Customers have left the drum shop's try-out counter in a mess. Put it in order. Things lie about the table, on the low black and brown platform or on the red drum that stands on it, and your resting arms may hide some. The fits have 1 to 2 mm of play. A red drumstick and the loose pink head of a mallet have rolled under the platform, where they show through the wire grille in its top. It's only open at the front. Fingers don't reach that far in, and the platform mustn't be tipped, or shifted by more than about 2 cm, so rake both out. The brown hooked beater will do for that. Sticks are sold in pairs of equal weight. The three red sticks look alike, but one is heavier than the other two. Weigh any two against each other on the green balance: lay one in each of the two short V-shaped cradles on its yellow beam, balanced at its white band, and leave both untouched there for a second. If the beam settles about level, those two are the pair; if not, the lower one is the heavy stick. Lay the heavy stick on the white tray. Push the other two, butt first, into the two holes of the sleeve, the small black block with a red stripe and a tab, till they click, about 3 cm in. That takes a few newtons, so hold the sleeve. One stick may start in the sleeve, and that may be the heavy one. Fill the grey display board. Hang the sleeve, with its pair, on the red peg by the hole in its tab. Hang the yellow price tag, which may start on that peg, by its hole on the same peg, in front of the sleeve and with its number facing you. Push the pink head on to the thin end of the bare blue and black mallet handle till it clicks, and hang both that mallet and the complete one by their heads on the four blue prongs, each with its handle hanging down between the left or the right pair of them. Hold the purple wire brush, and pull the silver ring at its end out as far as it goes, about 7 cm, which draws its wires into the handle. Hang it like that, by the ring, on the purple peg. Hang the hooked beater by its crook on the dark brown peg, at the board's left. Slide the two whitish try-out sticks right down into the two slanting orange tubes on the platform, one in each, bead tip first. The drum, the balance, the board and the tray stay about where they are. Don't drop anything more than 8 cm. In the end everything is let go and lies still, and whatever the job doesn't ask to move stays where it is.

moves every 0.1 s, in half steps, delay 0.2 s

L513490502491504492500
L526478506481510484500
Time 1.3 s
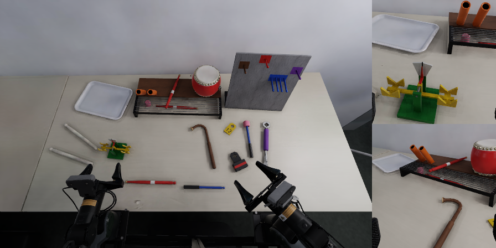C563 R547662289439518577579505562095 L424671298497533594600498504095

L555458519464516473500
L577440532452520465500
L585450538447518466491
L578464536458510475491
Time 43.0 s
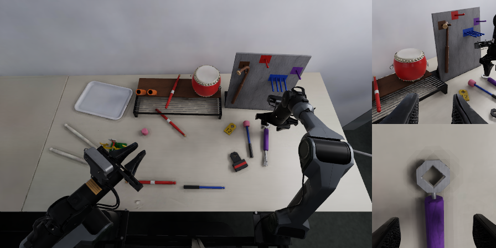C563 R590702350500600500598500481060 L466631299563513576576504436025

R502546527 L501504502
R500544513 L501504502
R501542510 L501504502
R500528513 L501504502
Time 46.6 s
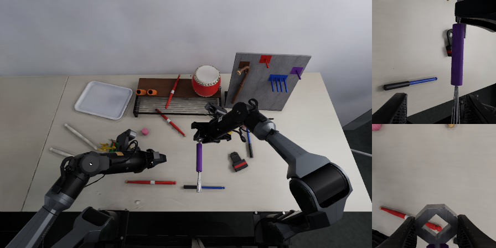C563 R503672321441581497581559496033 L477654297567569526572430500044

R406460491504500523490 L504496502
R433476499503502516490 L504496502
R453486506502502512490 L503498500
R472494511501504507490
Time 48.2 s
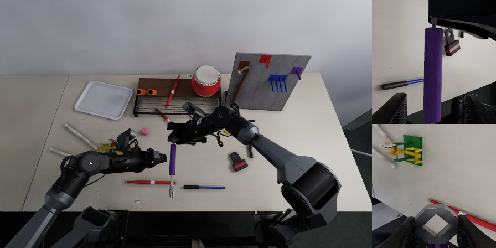C563 R484664318429571498571571499033 L478654297568569525571430499044

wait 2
L512514508
L524528516
L531536521
L534542521
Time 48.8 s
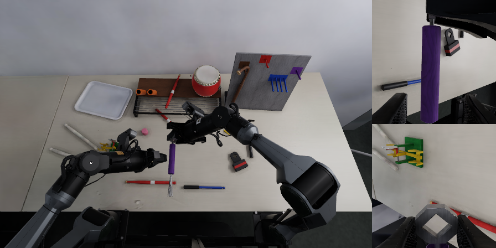C563 R484664318429571498571571498033 L479654298569568525571429499044

L533538517
L530532514
L526528512
L523528509
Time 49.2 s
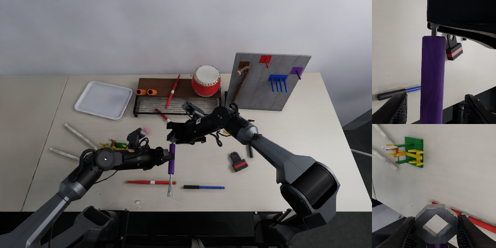C563 R484664318429571498571571498033 L484661301568569524571430500044

L515520505
L507512502
L503506500503500500460
L502504499500500500460
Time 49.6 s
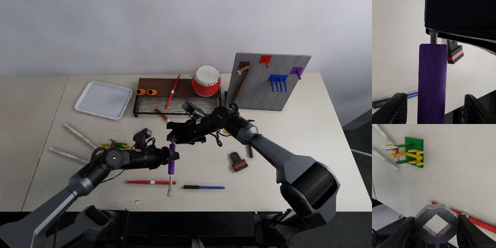C563 R484664318429571498571571498033 L487664302568569525571429500044

L502506499500500500471
L503502497500500500481
L503500497500500500481
L503500497502500499481
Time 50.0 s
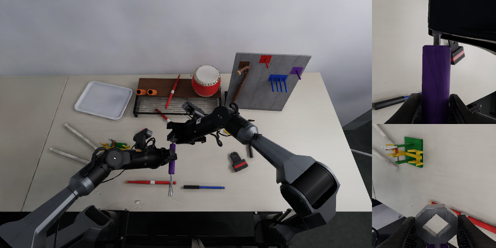C563 R484664318429571498571571498033 L487664303568569525571430500020

L503502482
L501502465
L503502451
L503500439
R501498504 L503500439
R501498504 L503500439
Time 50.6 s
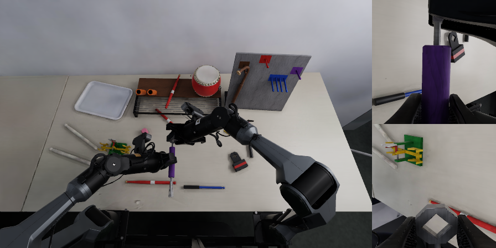C563 R484664317429571498571571500033 L487665298568568526571429500020

L502500441
L503500445
L502500456
R502496512503504500490 L501502465498504501490
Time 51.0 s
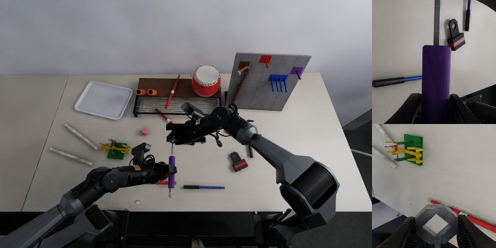C563 R484664317430571497571570500033 L487665289568568526571429501020

R503496519504506502490 L502504472497506503490
R504496523506508500490 L502506475497506503490
R505494527507508502490 L501508476497508503490
R505494530507510502490 L499510474495508504490
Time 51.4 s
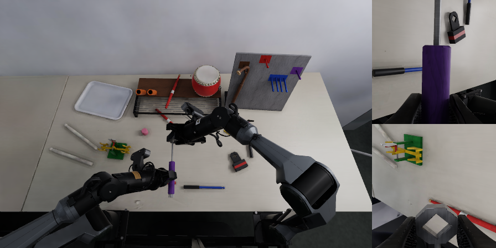C563 R484664317429571498571571499033 L487664286568569526571429501020

R506494535510510502490 L498510473494508505490
R504494533510510502490 L498512473493508504490
R503494531510510502490 L499510474494506502490
R503494531510510502490 L501510476494508502490
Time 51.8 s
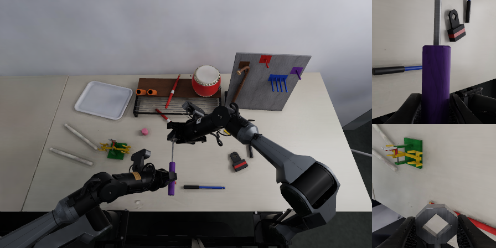C563 R484664318429571499571571499033 L487664286568569525571430500020

R503494531508510501490 L501510476494506502490
R503494531510510502490 L498510476494506502490
R503494531508510501490 L499510474494506502490
R503494531508510501490 L501510476494506502490
R503494531510510502490 L501510476494506502490
R503494531510510502490 L499510474494508502490
R502496524507508502490 L499508480496506501490
R501496517506506500490 L500506484
R501498510503502500490 L501502489498502501520
R498500501500500500490 L502500493500502500520
R498500501 L502500493500500500516
R502506493
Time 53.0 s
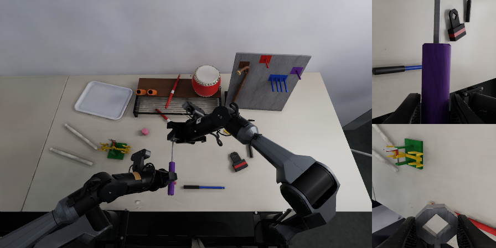C563 R484663320429570501570571498033 L487665285568570523572430501037

R503508492
R503508492
R503508492500496497490
R503508492500494497490 L500496503
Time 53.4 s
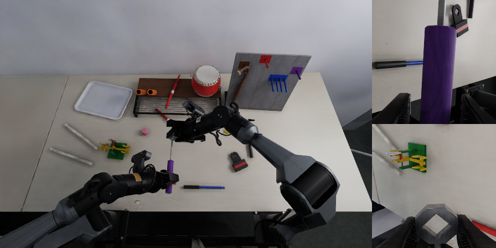C563 R484663320428570501570572497033 L487665284567570523572430501038

R503508492500494497490 L487486498
R503508492500494497490 L477476491
R517510501503498495490 L461462486
R530510511508502491490 L450454482
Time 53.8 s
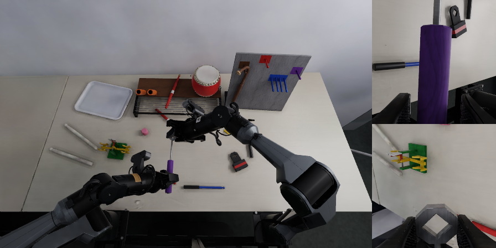C563 R484663320428570501569572497033 L486663284568569524571430499038

R569512538517514486490 L448454492508502503500
R604510561524522479490 L449460502518502506500
R628504573532528476490 L457468526540504510500
R635500572533530474490 L461472547557506512500
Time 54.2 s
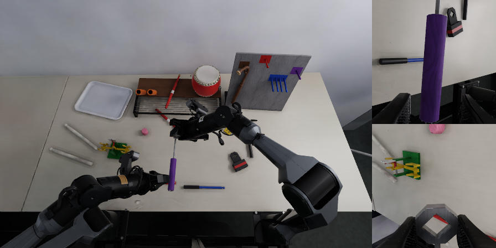C563 R491665325432573510573568496033 L479656283568568527571430497038

R638496564533530474490 L466470558570506514500
R640492557533528474490 L469466563575506515500
R643488551535528473490 L471462559577504516500
R644484546535526473490 L473456552578506518500
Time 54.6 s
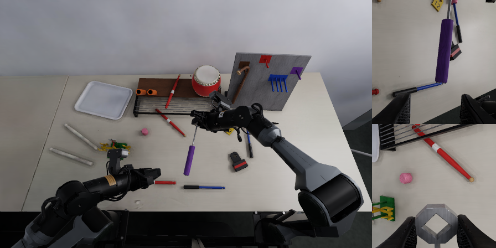C563 R512664337445577534580560493033 L473650290565559547575440472038

R649480539536526472490 L477448541578508518500
R652478536535528470490 L479444537578508518500
R653476535538528468490 L482438526577508519500
R652472536538526468490 L484434519577508519500
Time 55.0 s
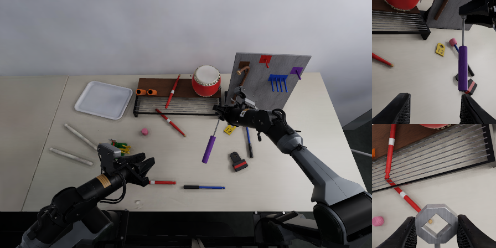C563 R535661345463574556585551489033 L469642298563540567578464448038

R647470537540524466490 L488442510567506517500
R644468540538522465490 L491450505556504513500
R639466539540518463490 L496466501539504509500
R633464539539516462490 L497476497526502506500
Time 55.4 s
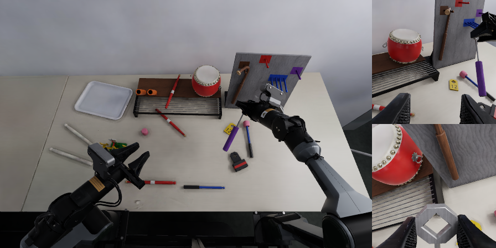C563 R560657352484565574590540484033 L467633300563518576578493437038

R624464541537512460490 L499488498514502504500
R617466542537508460490 L499496498507500502500
R617474548537502458490
R618484549536498456490
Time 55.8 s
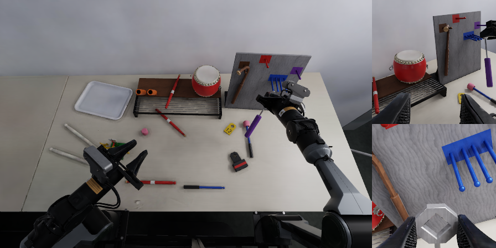C563 R581651360503549587594527481033 L466630300563512577577501436038

R607494545533490456490
R595498540532486460490
R563504531524484469490
R538506526515484477490
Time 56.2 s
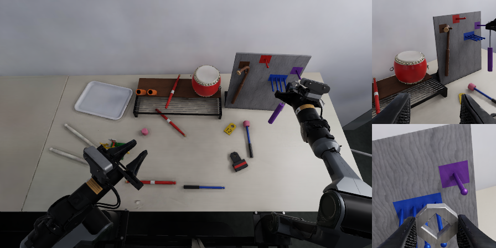C563 R602649368512529595598510485033 L466630300563512577577502436038

R514502520508488485490
R501498517504492489490
R496498511502494493490
R497498508500496494490
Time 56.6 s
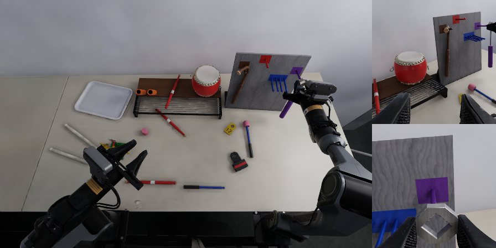C563 R607651372508522597600503491033 L466630300563511577577502436038

R497500505500496494490
R497500503500496494490
R496500501500496494490
R496500501500496494490
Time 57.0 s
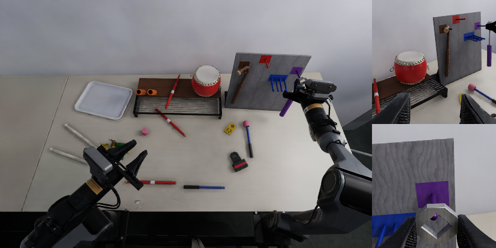C563 R607650373508522597600503491033 L466630300563511577577502436038

R496500501500498494490
R496500501499498496490
R497500500499498493490
R497502500498498494490
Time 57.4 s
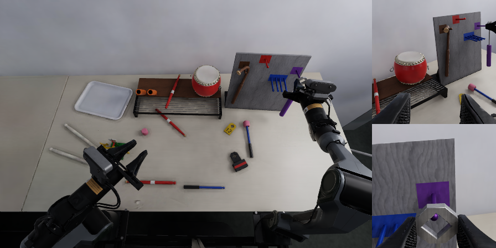C563 R607650373508521597600503491033 L466630300563511577577502436038

R497502500498498494490
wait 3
R496506501496496495490
R495510504495496497490
R495508504496496498490
R497508503
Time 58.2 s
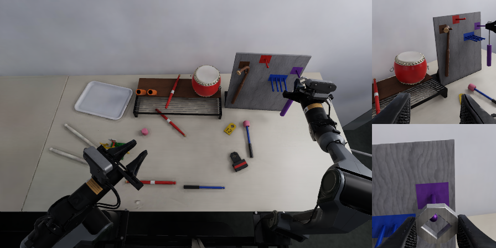C563 R607650373508522597600501492033 L466630300563511577577502436038

R500508500
R499506498
R499506498
R497504500
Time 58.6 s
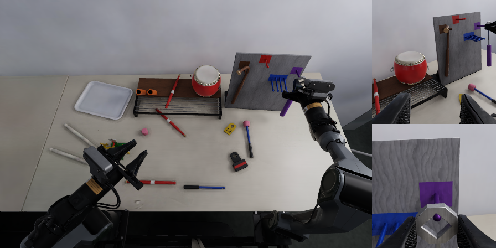C563 R606651373507522597600501493033 L466630300563511577577502436038

R499506498
R499506498
R499506498
R499504498
R499506498
R497504500
R500504500
R500504500
R500504500
R500504500
R500504500
R500504500
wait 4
R501504504
R503506510
R502504512
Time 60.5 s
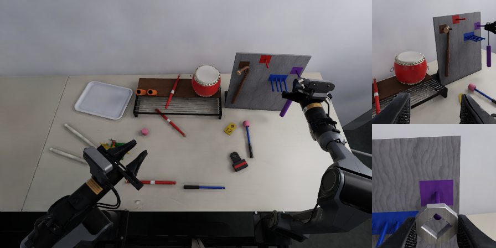C563 R606651373506523597600501493033 L466630300563511577577502436038

R500500513
R500500516
R502498514
R502500514
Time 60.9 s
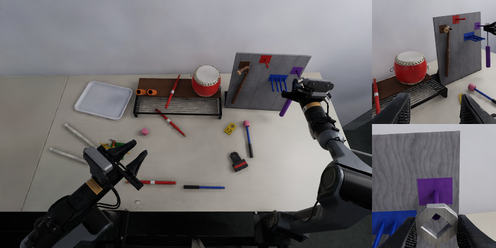C563 R607653375506524597600501493033 L466630300563511577577502436038

R500498516
R499498514
R500498516
R501500517
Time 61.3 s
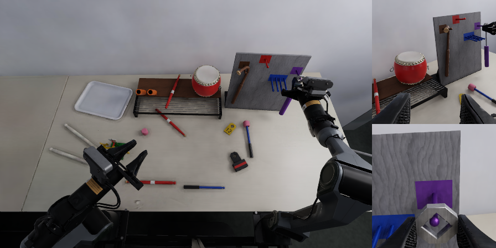C563 R607653377506524597600501493033 L466630300563511577577502436038

R500498516
R500498516
R500498516
R499498514
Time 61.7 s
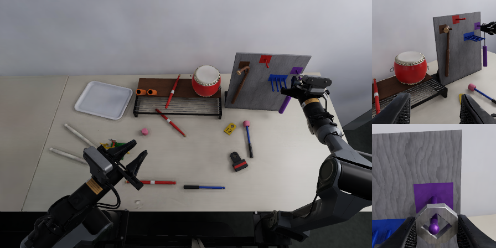C563 R607654380506524597600501493033 L466630300563511577577502436038

R500498516
R500498516
R500498516
R499500511
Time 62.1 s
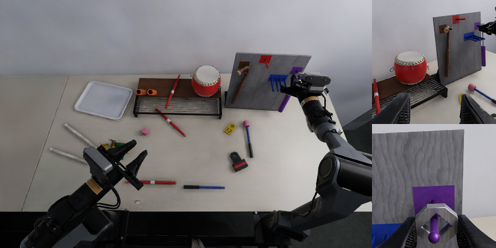C563 R608654382506524597600501493033 L466630300563511577577502436038

R499504508
R498502504
hold
hold
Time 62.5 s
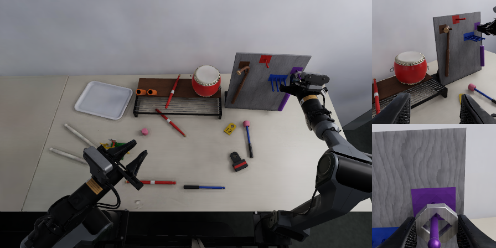C563 R608655383506524597600501493033 L466630300563511577577502436038

hold
R501498502502502499514
R498498501502502499512
R500500500502500499510
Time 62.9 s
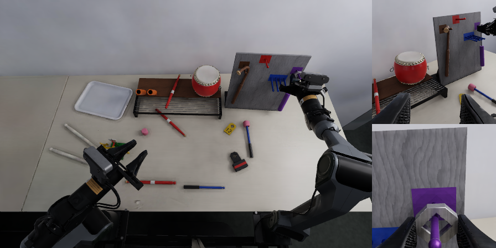C563 R608655384507524597600501493034 L466630300563511577577502436038

hold
hold
hold
hold
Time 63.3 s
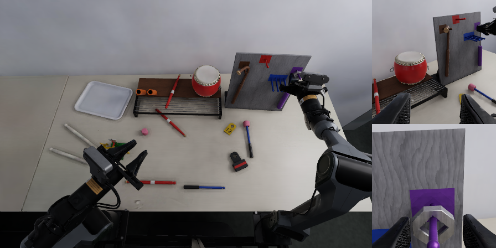C563 R608655384508523597600500492043 L466630300563511577577502436038

hold
R496496477
R495494454
R485486434
R479474426502498499500
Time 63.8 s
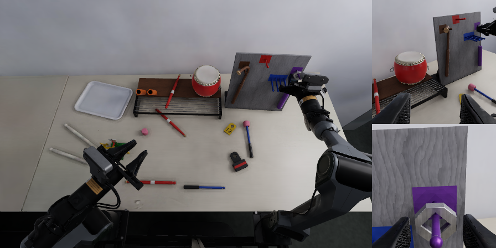C563 R607656381507524597600500493043 L466630300563511577577502436038

R451472421500494500500
R427476420496490501500
R405484416493488504505
R392496413488486502505
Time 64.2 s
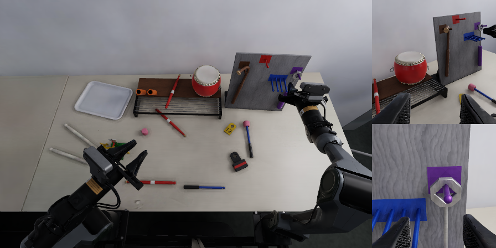C563 R601653369504525597600501496043 L466630300563511577577502436038

R395512411486484502506
R399524412483484501500
R404536419480484501505
R405544426477482501500
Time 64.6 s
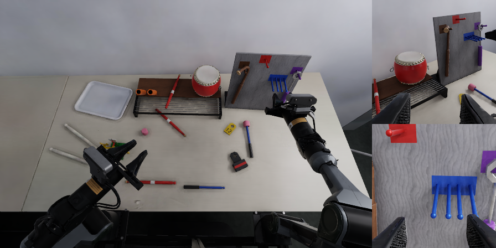C563 R582653355493531595600501506051 L466630300563511577577502436038

R409554436474482501500
R410558443473482499500
R408564450469478495500
R409568454468478493500
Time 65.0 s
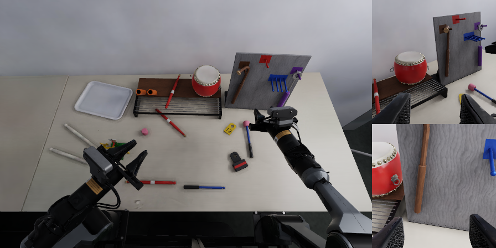C563 R564661344482542589598503519054 L466630300563511577577502436038

R404574458465476490500
R399582462463476487500
R399580471464476486500
R400570478469478485500
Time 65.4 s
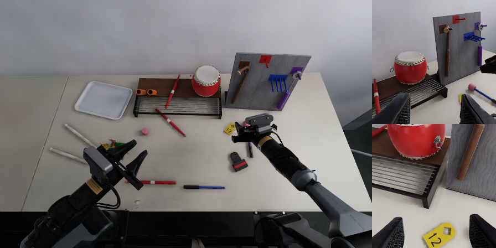C563 R547673337471558576594502535054 L466630300563511577577502436038

R400558485473480484500
R400550488476482484500
R397540496481484487500
R396534502485484489500
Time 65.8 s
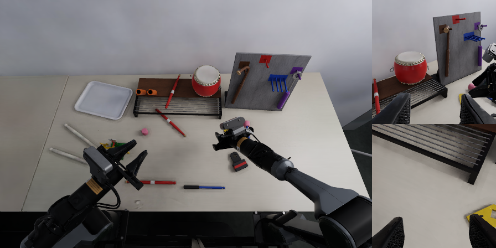C563 R529683334466571561588500548054 L466630300563511577577502436038

R391528511488486492500
R388522517491488492500
R385516525496488495500
R381510530500490497500
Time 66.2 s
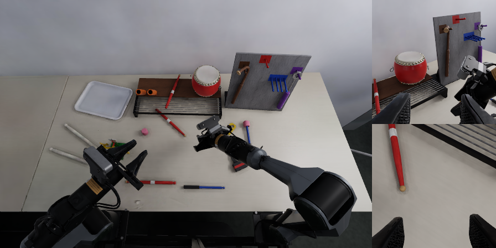C563 R510688335463576553582500557054 L466630300563511577577502436038

R377508534502490499500
R372508535503490500500
R370512526504490502500
R369518519503490503500
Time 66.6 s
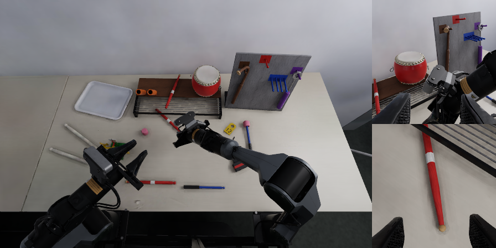C563 R488690341459575551578499563054 L466630300563511577577502436038

R367524508503492503500
R368526502503492503500
R388526495500494503500
R413522493501494502500
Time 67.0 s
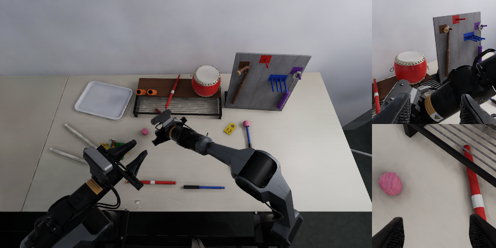C563 R465694344453573550573500568054 L466630300563511577577502436038

R444516493
R464510494
R485504497
hold
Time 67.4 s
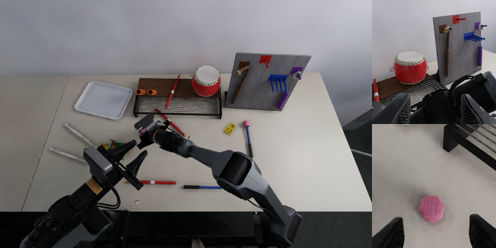C563 R452698342450571549570500572054 L466630300563511577577502436038

hold
R504498502
R504498502
R504498502
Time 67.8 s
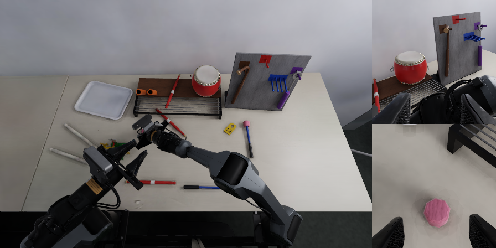C563 R451698343450572549570500571054 L466630300563511577577502436038

hold
hold
hold
hold
